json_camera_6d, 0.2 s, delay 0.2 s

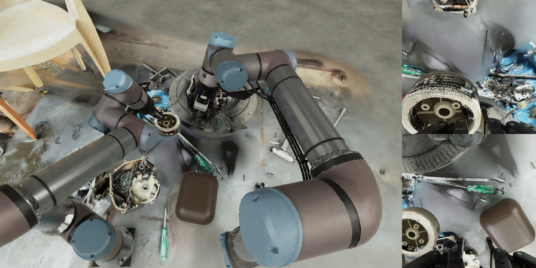R -16 -48 822, -26 72 64, 71 59 -38, 32. L -183 -76 937, 24 27 93, -80 -50 35, 19. Camera 980, 2 -56 -83
{"right": {"position": [-0.016, -0.048, 0.822], "rotation": [0.649, -0.358, 0.671, 0.715, 0.589, -0.378], "gripper": 0.032}, "left": {"position": [-0.183, -0.076, 0.937], "rotation": [-0.556, 0.825, -0.096, -0.796, -0.496, 0.348], "gripper": 0.019}}

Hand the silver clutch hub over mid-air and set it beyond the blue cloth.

{"right": {"position": [-0.016, -0.048, 0.822], "rotation": [0.649, -0.359, 0.670, 0.715, 0.590, -0.376], "gripper": 0.032}, "left": {"position": [-0.202, -0.197, 1.009], "rotation": [-0.106, 0.949, -0.297, -0.993, -0.085, 0.084], "gripper": 0.000}}
